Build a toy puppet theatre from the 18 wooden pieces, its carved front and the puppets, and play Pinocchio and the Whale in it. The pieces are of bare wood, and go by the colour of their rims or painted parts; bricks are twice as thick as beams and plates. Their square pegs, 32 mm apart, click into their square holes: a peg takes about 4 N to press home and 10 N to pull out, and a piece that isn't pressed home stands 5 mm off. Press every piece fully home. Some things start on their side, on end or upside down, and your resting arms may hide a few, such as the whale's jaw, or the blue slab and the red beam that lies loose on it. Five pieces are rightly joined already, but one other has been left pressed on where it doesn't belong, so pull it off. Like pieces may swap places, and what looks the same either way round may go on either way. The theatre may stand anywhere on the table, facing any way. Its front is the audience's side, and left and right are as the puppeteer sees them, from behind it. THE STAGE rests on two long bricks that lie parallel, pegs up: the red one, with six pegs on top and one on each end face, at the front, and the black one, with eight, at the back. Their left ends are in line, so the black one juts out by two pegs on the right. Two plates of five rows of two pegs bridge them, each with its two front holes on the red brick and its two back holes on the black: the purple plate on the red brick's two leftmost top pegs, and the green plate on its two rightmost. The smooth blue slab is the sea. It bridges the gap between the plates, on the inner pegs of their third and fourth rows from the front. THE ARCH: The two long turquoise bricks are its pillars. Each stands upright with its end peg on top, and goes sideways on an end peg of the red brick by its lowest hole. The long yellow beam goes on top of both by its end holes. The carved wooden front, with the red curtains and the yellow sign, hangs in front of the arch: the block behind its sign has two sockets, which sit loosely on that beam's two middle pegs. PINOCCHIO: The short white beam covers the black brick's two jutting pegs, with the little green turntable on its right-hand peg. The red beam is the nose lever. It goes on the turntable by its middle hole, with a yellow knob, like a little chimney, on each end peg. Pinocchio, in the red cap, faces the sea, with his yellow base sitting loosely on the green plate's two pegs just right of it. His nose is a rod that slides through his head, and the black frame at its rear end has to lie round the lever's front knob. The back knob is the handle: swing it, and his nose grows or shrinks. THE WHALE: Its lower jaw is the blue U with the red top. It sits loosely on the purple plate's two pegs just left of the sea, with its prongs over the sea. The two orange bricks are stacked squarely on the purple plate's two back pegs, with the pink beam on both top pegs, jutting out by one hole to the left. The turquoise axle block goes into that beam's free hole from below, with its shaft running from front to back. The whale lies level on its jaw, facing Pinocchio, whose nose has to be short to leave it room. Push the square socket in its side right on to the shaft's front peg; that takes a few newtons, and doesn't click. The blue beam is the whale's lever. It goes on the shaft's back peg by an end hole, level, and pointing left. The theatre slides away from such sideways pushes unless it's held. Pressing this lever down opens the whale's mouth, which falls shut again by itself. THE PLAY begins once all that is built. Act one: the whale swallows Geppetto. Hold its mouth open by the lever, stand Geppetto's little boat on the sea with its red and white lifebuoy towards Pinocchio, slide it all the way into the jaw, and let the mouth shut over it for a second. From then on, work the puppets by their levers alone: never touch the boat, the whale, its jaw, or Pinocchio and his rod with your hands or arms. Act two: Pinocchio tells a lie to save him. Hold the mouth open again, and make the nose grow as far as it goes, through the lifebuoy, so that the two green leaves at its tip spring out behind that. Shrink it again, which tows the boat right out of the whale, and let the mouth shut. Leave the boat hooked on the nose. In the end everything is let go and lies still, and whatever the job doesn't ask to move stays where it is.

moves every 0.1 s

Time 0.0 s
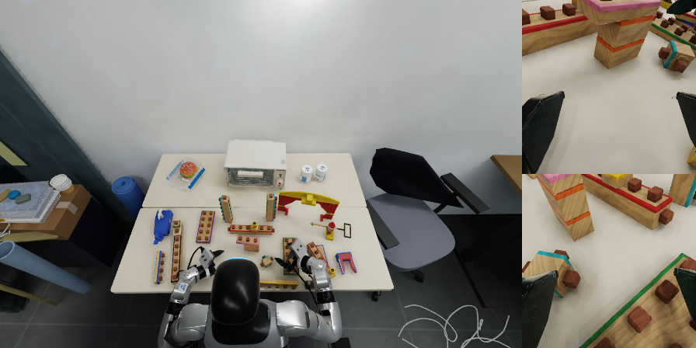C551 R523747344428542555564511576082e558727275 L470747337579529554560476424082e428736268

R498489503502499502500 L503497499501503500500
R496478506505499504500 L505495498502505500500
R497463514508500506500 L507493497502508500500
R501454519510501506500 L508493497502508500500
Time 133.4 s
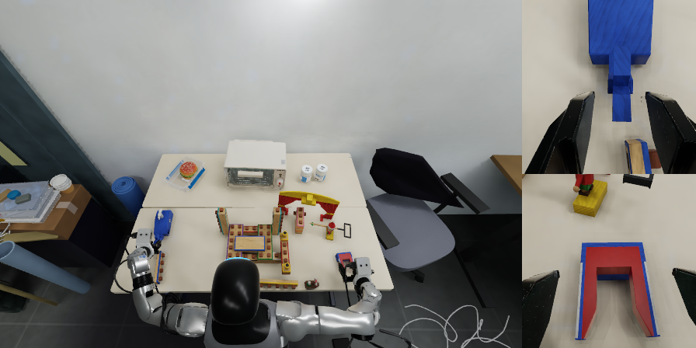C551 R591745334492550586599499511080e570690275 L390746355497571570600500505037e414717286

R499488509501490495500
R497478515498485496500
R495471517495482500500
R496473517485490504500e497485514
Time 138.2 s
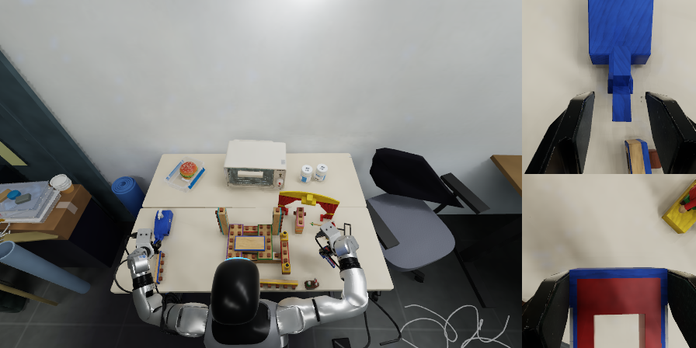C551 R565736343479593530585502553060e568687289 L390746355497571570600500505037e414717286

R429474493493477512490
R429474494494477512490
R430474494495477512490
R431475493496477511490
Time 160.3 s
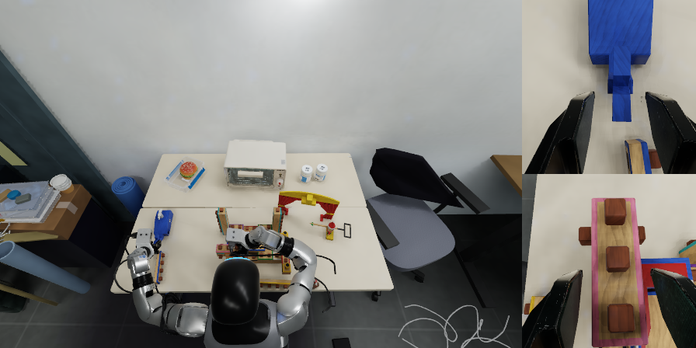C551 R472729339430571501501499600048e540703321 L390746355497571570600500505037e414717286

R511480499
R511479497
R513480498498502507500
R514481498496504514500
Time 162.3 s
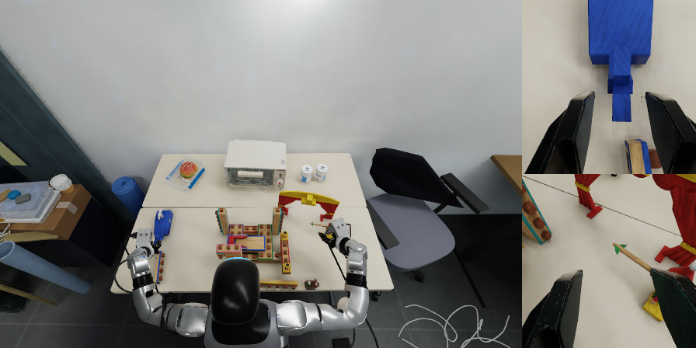C551 R567724358460553575588500547048e570702283 L390746355497571570600500505037e414717286

R547521516502517497500
R539522515502514500500
R527519512502510501500
R520516508501508501500
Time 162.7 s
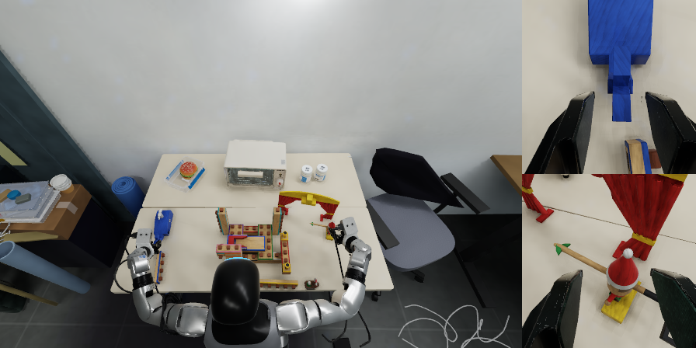C551 R579730365473549583595499532048e568706288 L390746355497571570600500505037e414717286

R511511502500504500500
R506506500
R502503498
R500502499
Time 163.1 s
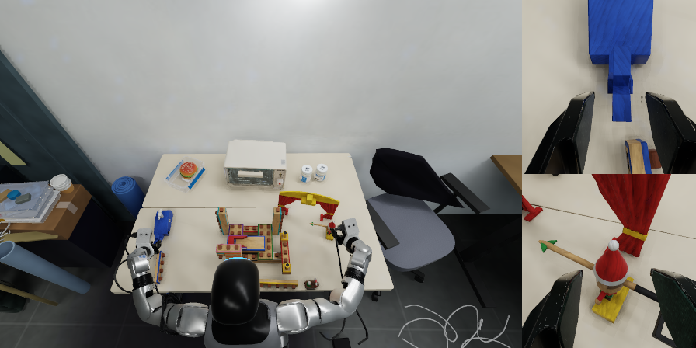C551 R581732366475548584596499529048e567707290 L390746355497571570600500505037e414717286

R500502499
R500502498
R500502499
R501501499
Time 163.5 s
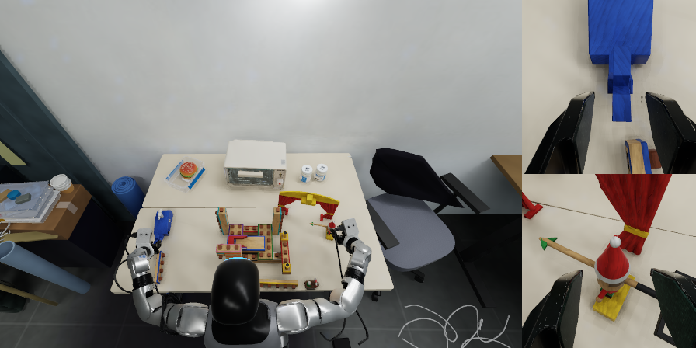C551 R581733365475549583596499530048e567707290 L390746355497571570600500505037e414717286

hold
hold
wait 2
R498506506
R496513513
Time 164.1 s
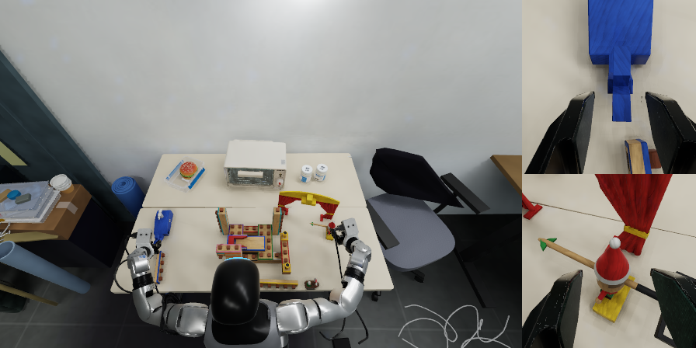C551 R580733367474548584595499530048e567708291 L390746355497571570600500505037e414717286

R495517515
R497521512
R498517508
R498513507
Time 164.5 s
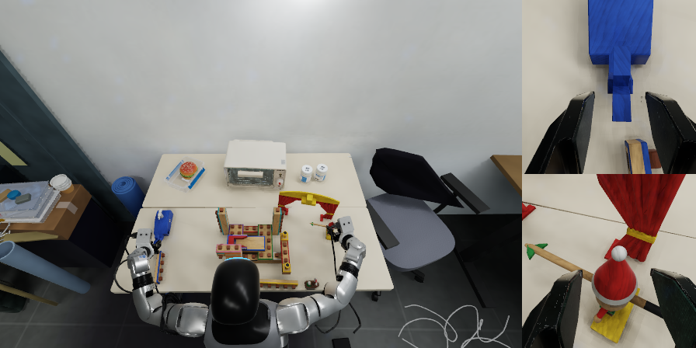C551 R579738371475548584596499529048e564710296 L390746355497571570600500505037e414717286

R498510504
R497508503
R498506502499499500471
R497504501499499500471
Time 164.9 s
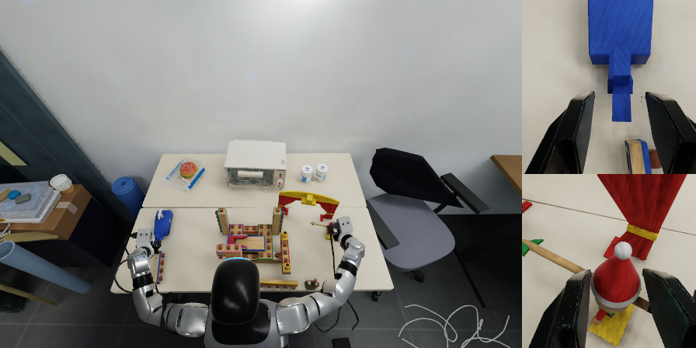C551 R579740372475549584596499529035e563710297 L390746355497571570600500505037e414717286

R497503501499499500483
R497503501499499500486
R497503500499499500486
R498503500499500500486
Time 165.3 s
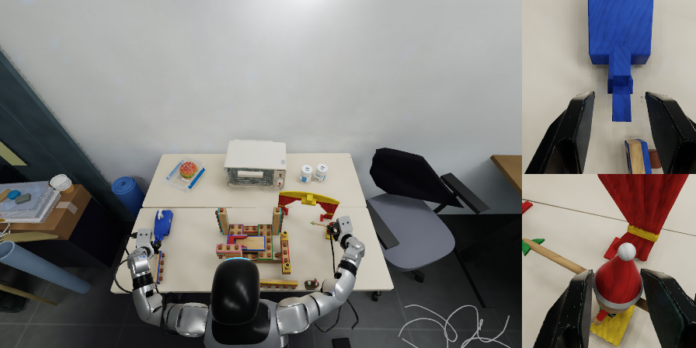C551 R579740372475549583596499530033e563710298 L390746355497571570600500505037e414717286

R498494500
R498486500
R498478499503499499490
R499471500507500496490
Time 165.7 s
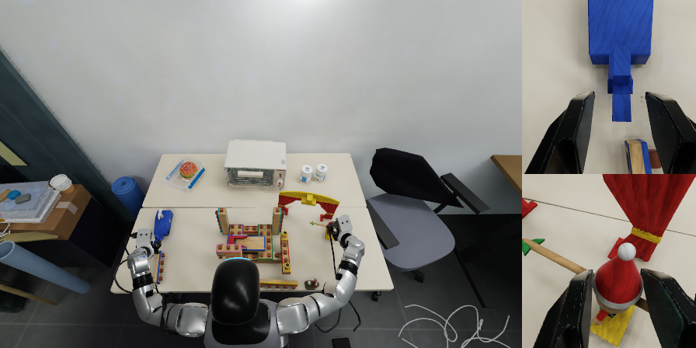C551 R578737371475550583595498530033e565709295 L390746355497571570600500505037e414717286

R488463495514498495490
R476456491518495495490
R458450483518491502490
R447445479518489507490
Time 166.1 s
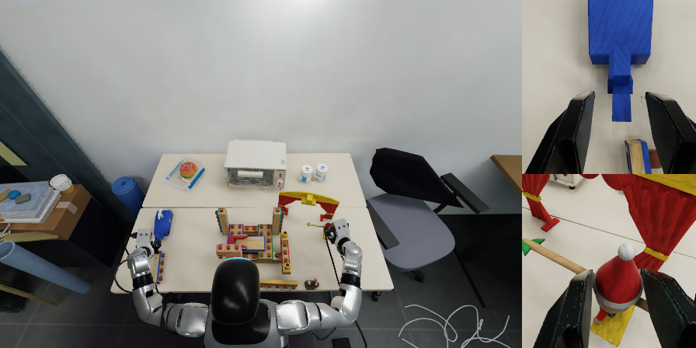C551 R570729365471540587594492535033e568710283 L390746355497571570600500505037e414717286

R441447475514488512490
R439449474513487514490
R441451475511487517490
R443452476511487518490
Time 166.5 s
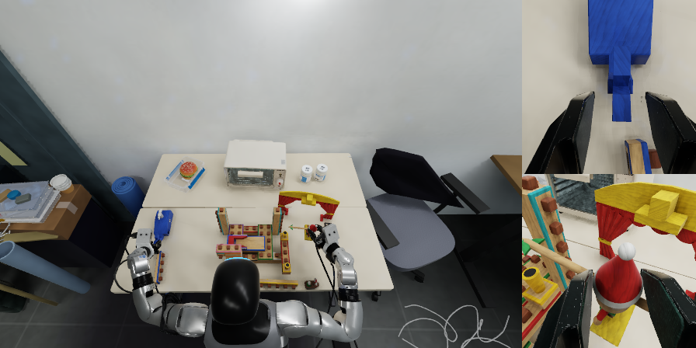C551 R549714356452523585588504548033e568712274 L390746355497571570600500505037e414717286

R447457481509488518490
R450464483506488517490
R449475488502489514490
R446483490498490511490
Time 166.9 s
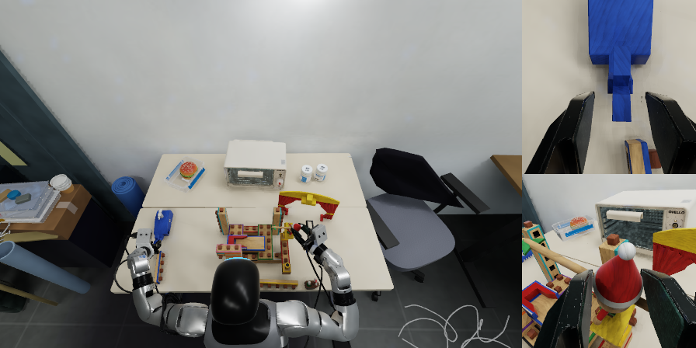C551 R530702351439508579579516560033e567714276 L390746355497571570600500505037e414717286

R442505498491495500490
R440523504486500490490
R453535508484505480490
R467541509482509476490
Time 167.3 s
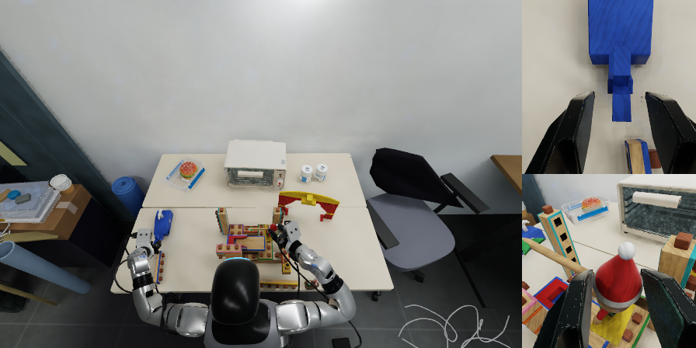C551 R511707352441525576580511559033e566710288 L390746355497571570600500505037e414717286

R485540507483511477490
R494536504485510479490
R502532501489508486490
R503526501494505493490
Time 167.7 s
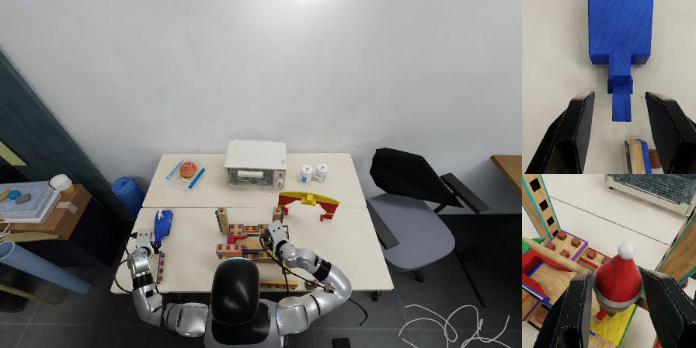C551 R507718353455549575586499551033e564705299 L390746355497571571600500505037e414717286

R503516501497503499490
R503504504
R502497504
R502497504
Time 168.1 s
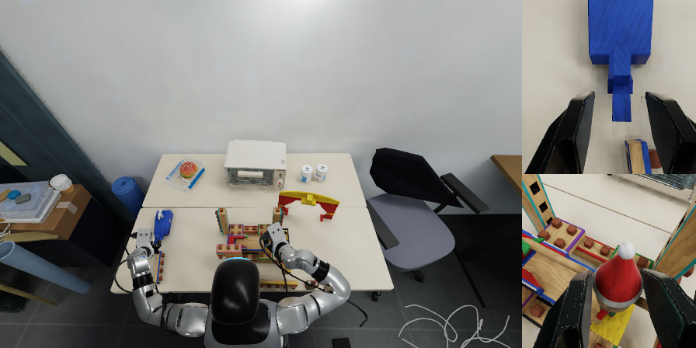C551 R507722352457551575587499550033e564707299 L390746355497571571600500505037e414717286

R502497504
R502497504
R502497503
R501497502
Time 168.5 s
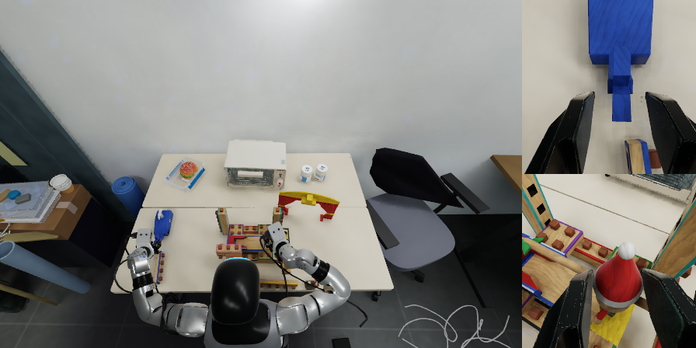C551 R508721353458550575587500549033e564707299 L390746355497571571600500505037e414717286

R500498501
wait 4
R500500500500500499490
R500501500
R500502499500499498490
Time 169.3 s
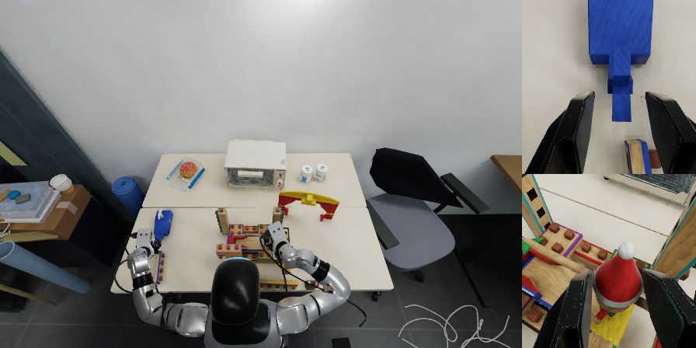C551 R508721353458550576587499549033e564707299 L390746355497571571600500505037e414717286

R500504498499499497490
R500505499
R500505499
R500506499
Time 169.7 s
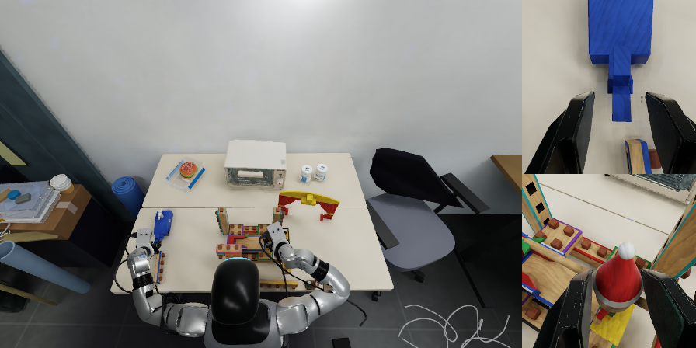C551 R508722353458551575587498549033e564707299 L390746355497571571600500505037e414717286

R500506499
R500506499
R500505499
R500506499
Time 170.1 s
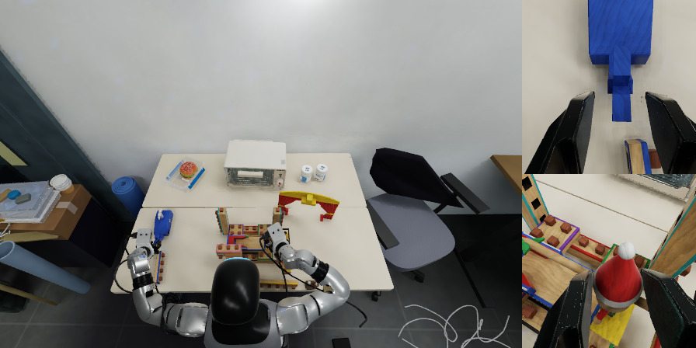C551 R508723353459551576587497549033e564708298 L390746355497571571600500505037e414717286

R500506498
R500506498
R499504498
R499503499
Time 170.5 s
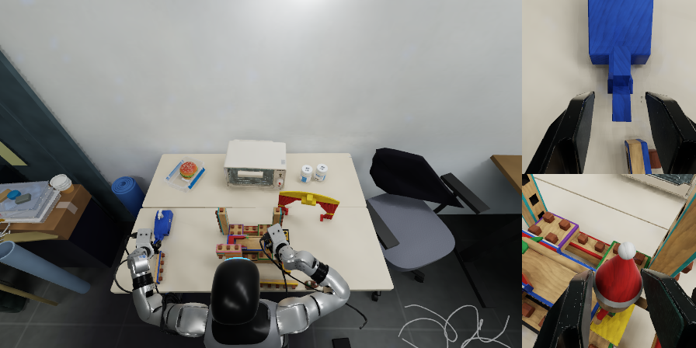C551 R508725353459551576587497549033e564709298 L390746355497571571600500505037e414717286

R499504499
R499503499
R499502499
R499502499
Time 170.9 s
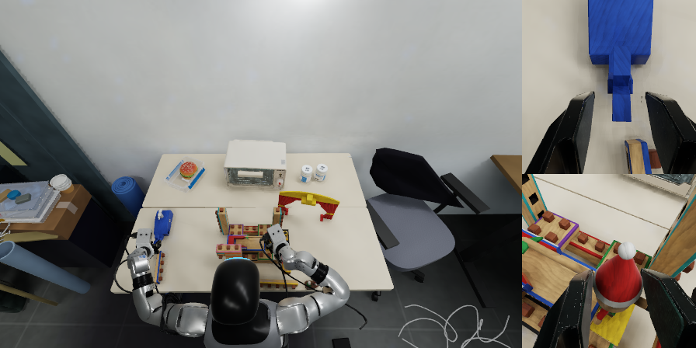C551 R508725353459551576587497549033e564709298 L390746355497571571600500505037e414717286

R499502499
hold
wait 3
R500502499
R500505498
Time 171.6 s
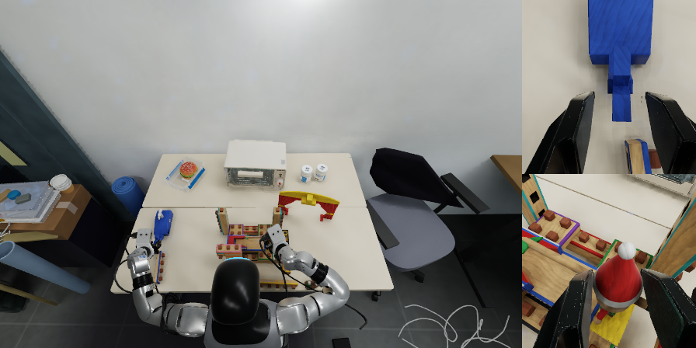C551 R508726353459551576587498549033e564709297 L390746355497571571600500505037e414717286

R500506498499499499490
R501508497497499498490
R501509496497499498490
R501511495496499498490
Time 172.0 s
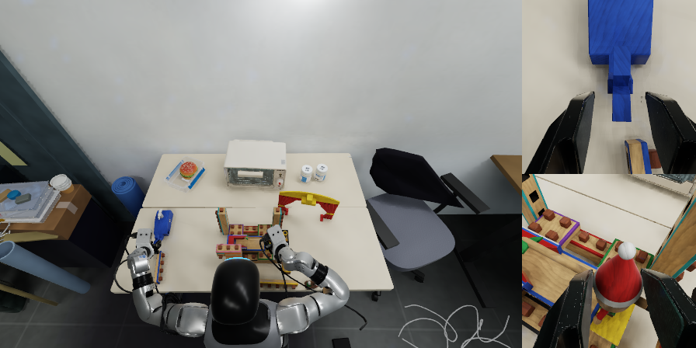C551 R508726353459551575587498549033e564710297 L390746355497571571600500505037e414717286

R501511496497499498490
R501511496497499498490
R501511497497499498490
R501511497497499498490
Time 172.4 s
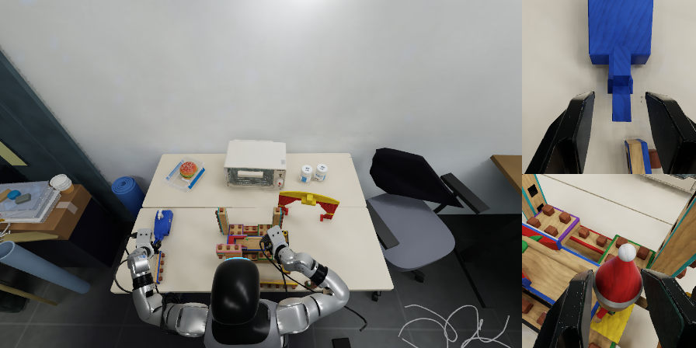C551 R508728353458551575587497550033e564711297 L390746355497571571600500505037e414717286

R501510497497499498490
R501510497497500498490
R501510496497500498490
R501510496497500498490
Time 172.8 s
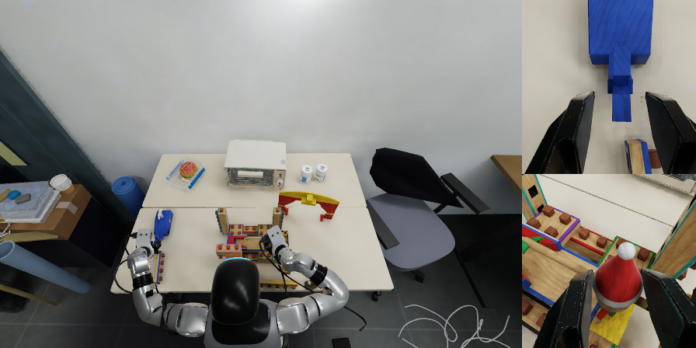C551 R508728353458551575587497550033e563711297 L390746355497571571600500505037e414717286

R502510496496500498490
R502510496496500498490
R502510496496499499490
R502509496497499498490
R501504498499500499490
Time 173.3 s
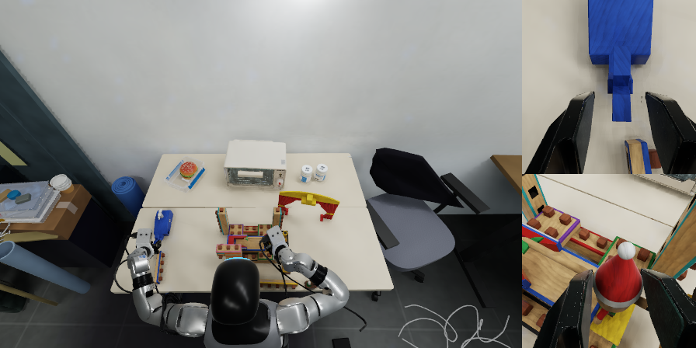C551 R508728353458550576587497550033e563711297 L390746355497571571600500505037e414717286

R500498501501500500490
R500499501500500500517
R500499500500500500517
R501499500500500500512
